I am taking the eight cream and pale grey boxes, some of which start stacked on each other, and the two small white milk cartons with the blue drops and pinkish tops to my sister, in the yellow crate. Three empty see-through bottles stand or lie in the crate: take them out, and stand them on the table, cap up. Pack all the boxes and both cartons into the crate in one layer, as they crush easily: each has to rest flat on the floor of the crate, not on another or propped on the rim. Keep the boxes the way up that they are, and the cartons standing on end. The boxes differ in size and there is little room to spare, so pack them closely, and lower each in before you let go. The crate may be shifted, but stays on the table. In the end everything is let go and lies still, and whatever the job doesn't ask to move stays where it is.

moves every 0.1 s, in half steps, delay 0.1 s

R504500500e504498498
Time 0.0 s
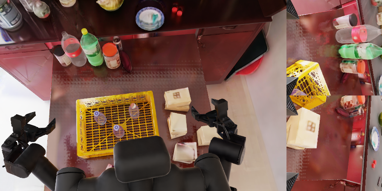C568 R565767349470559575593502536103e568755227 L374766332523559577595502470104e420760235

R512504499500500496500e514494495
R526508497499500488500e531488490
R538510496497498484500e547480486
R548508497499498480500e561472483
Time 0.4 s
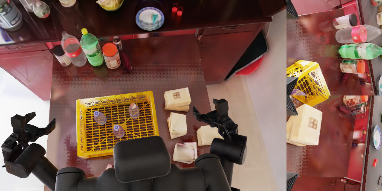C568 R569768349473561574593497537103e574752226 L374766332523559577595502470104e420760235

R558506499499498476500e571460480
R560504499497496474500e583450484
R562496503499494472500e591440489
R560488509502492470500e595426493
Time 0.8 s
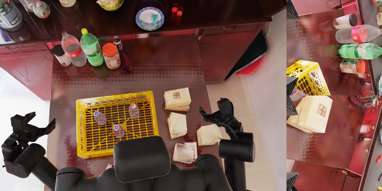C568 R581768349482564574590480539103e589742223 L374766332523559577595502470104e420760235

R553482515502492470500e598416503
R541474524501490472500e597406517
R524466533503488474500e592398531
R506462540505486476500e586392543
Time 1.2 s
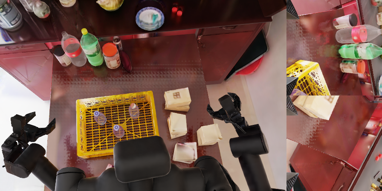C568 R588762355490565575582463544103e608724227 L374766332523559577595502470104e420760235

R483462547505484480500e575390558
R459464552507484486500e564392577
R435466555507484490500e549396593
R411476551504484494500e536406608
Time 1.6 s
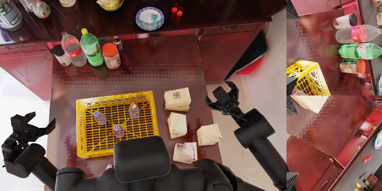C568 R580754366488562578573453549103e621703242 L374766332523559577595502470104e420760235

R389482550502484500500e520418621
R370492541500484506500e503432628
R356500532497488510500e487448633
R345514516493490514500e473466635
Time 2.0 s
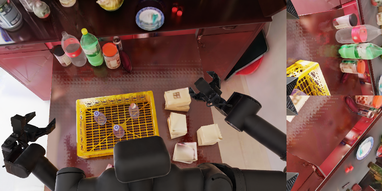C568 R558750374479560577571454554103e624690263 L374766332523559577595502470104e420760235

R340522504491492516500e459484632
R342526490487496515500e447498625
R341530474483498517500e438512617
R346534462481500517500e432524605
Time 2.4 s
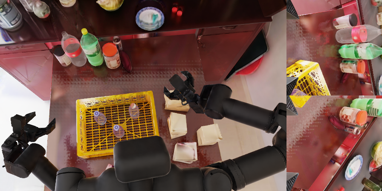C568 R522755374470563571575470559103e613687291 L374766332523559577595502470104e420760235

R358536450479502515500e427534592
R369534441477504513500e428538578
R383532436477504511500e429542564
R397528434477502511500e433542551
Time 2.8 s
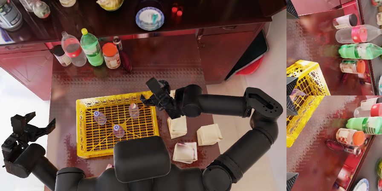C568 R499761364467570563579484559103e601693307 L374766332523559577595502470104e420760235

R413524437478504509500e440538539
R429518444482504505500e446534531
R442512453484502503500e455528524
R460508464488502503500e469522514
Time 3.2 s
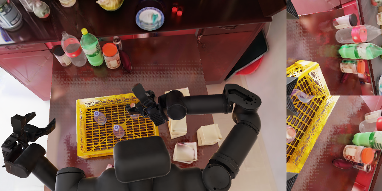C568 R481766350465578552581498558103e589700315 L374766332523559577595502470104e420760235

R477502481494502502500e482514507
R490502491e492506504
hold
hold
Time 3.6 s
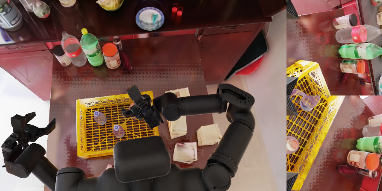C568 R478767348465579550582500558103e586702317 L374766332523559577595502470104e420760235

hold
hold
R500526502500500500466
R500546502500500500466
R504554496498500500471
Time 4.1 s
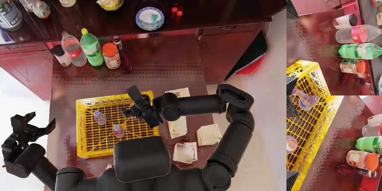C568 R478771349465579551582499558082e585704316 L374766332523559577595502470104e420760235

R502532496498500500487
R502526498
R500526500
R502528498
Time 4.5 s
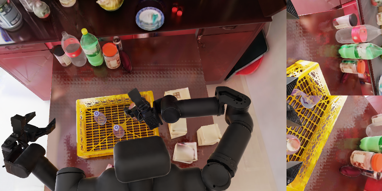C568 R478777349465579550582500558070e585707316 L374766332523559577595502470104e420760235

R502522498
R500518500
R500516498
R500514498
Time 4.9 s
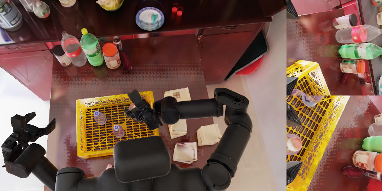C568 R479780349465579550582500558070e585709315 L374766332523559577595502470104e420760235

R500512500
R500512500
R500512500
R500508498
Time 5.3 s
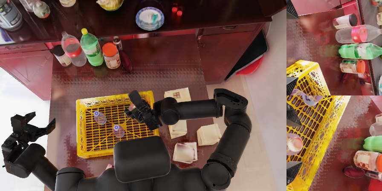C568 R479782349465579550582500558070e585710315 L374766332523559577595502470104e420760235

hold
hold
hold
R500500500500500500494
R500500500500500500494
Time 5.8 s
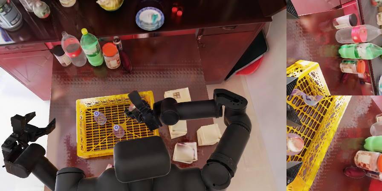C568 R479783349465579550582500558069e584710315 L374766332523559577595502470104e420760235

R500500500500500500487
R500500500500500500487
R500500500500500500487
R500500500500500500487
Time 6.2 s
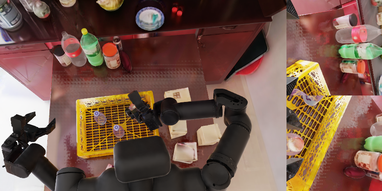C568 R479783349465579550582500558054e584710315 L374766332523559577595502470104e420760235

R500500500500500500487
R500500500500500500487
R500500500500500500487
R500500500500500500487
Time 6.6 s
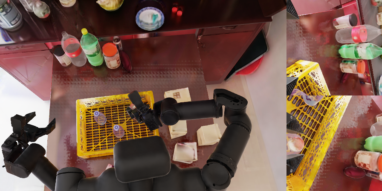C568 R479783349465579550582500558038e584710315 L374766332523559577595502470104e420760235

R500500500500500500487
R500500500500500500487
R500500500500500500487
R500500500500500500487
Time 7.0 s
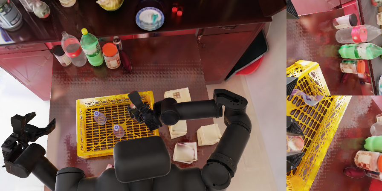C568 R479783349465579550582500558032e584710315 L374766332523559577595502470104e420760235

R500500500500500500494
R500500500500500500494
R500454500500500500494
R500408500500500500504
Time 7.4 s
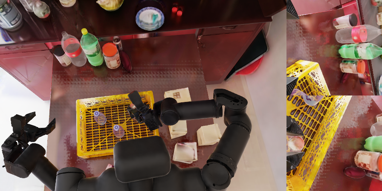C568 R479781347466580549582500557032e585708316 L374766332523559577595502470104e420760235

R495376510
R497376510
R497380520
R496382530
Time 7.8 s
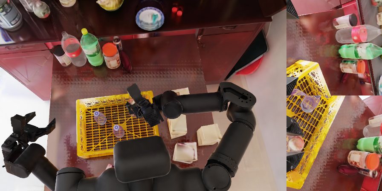C568 R478758348465580548582501558032e585698318 L374766332523559577595502470104e420760235

R495414554
R490446572506502502500
R492466570
R490484568502504500500
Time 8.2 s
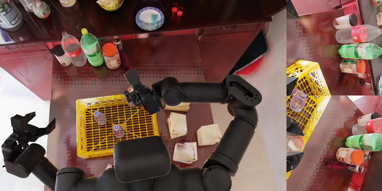C568 R477746359465579550582500558032e583690320 L374766332523559577595502470104e420760235

R490500574
R490510572500504500500
R498508546
R496508546
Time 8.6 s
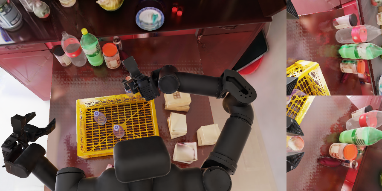C568 R475746372466579551584500555032e578689322 L374766332523559577595502470104e420760235

R491512560
R492512572500504498500
R496508544
R496514544
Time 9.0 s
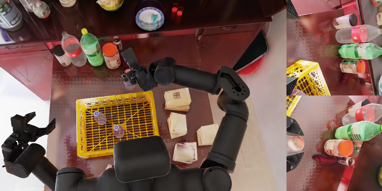C568 R473749382467579551584500554032e574688324 L374766332523559577595502470104e420760235

R493524558502502500500
R494528568500506500500
R496520536
R501534528
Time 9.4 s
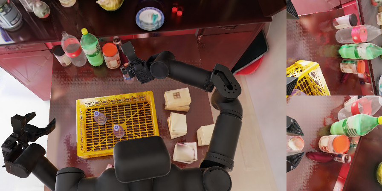C568 R472752393467579552585500553032e568689326 L374766332523559577595502470104e420760235

R496554532
R498568534
R499542518
R502546506
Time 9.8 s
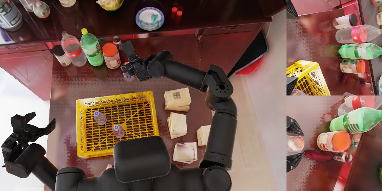C568 R471763400468579552585500553032e563693326 L374766332523559577595502470104e420760235

R500560506
R502574500
R502552498
R502540498
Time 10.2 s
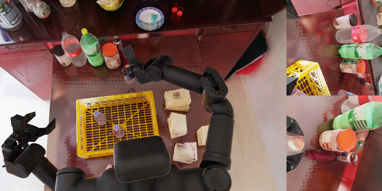C568 R471774400468579552585500553032e561698326 L374766332523559577595502470104e420760235

R500538500
R500540498
R500532498
R502524500
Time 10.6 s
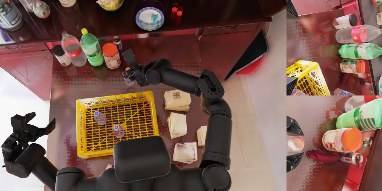C568 R471780401467579552585500553032e560701326 L374766332523559577595502470104e420760235

R502520500
R502516498
R500514498
R500514500
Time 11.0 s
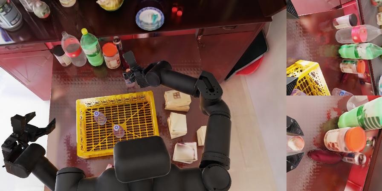C568 R471783401468579552585500553032e559702325 L374766332523559577595502470104e420760235

R500514500
R502514500
R500510500
R500504500
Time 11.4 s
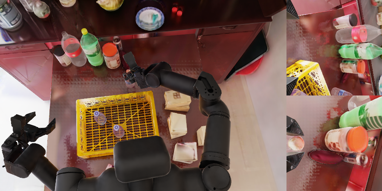C568 R471786401468579552585500553032e559703325 L374766332523559577595502470104e420760235

R500502500
hold
hold
R502500500500500500540
R502500500500500500540
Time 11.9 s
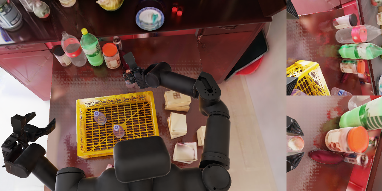C568 R471786401468579552585500553036e559704325 L374766332523559577595502470104e420760235

R500500500500500500540
R500500500500500500540
R502500500500500500532
R502500500500500500521
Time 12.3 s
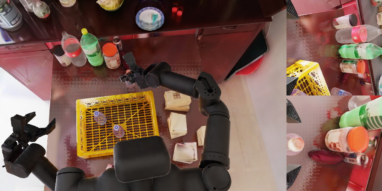C568 R471786401468579552585500553093e559704325 L374766332523559577595502470104e420760235

R500500500500500500509
hold
hold
hold
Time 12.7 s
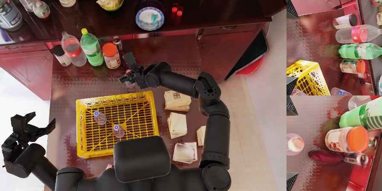C568 R471786401468579552585500553103e559702325 L374766332523559577595502470104e420760235

hold
R502460500
R502420500
R524438493499490490500
R551482481493478480500
R567506476491474476500
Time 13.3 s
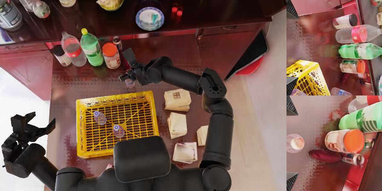C568 R476778397469583546580496560103e562696326 L374766332523559577595502470104e420760235

R569504480491476476500
R565504475491476476500
R565504477491474476500
R567506476491474476500
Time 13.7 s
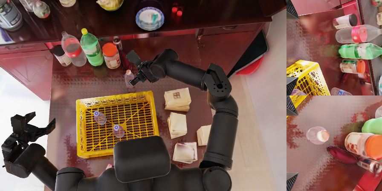C568 R487779392476590536568489573103e564689326 L374766332523559577595502470104e420760235

R567506476491474476500
R567506474489474475500
R567506474491476476500
R564506471491474476500
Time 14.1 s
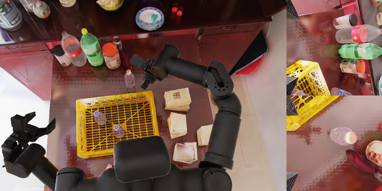C568 R501781386486596525549485586103e564683326 L374766332523559577595502470104e420760235

R564508469489474475500
R565506473491474476500
R566506471489474475500
R566508469489474475500
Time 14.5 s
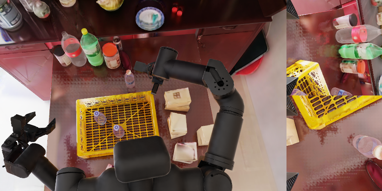C568 R516783379501599514526486595103e564676326 L374766332523559577595502470104e420760235

R566508471491474476500
R564508469489474475500
R566508471489472475500
R539504484495484486500
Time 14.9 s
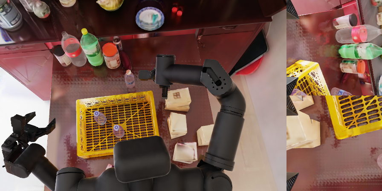C568 R529785373516598509505491599103e564672325 L374766332523559577595502470104e420760235

R535504484495488486500
R539504482495484484500
R539504480495484486500
R523502489496490492500
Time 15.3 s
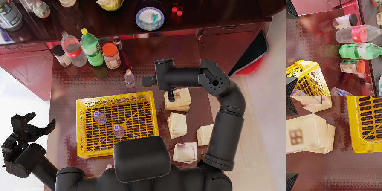C568 R535786370524597507495494600103e563669325 L374766332523559577595502470104e420760235

R519502491496492492500
R520502491496492492500
R520502491496492494500
R516500493498492494500
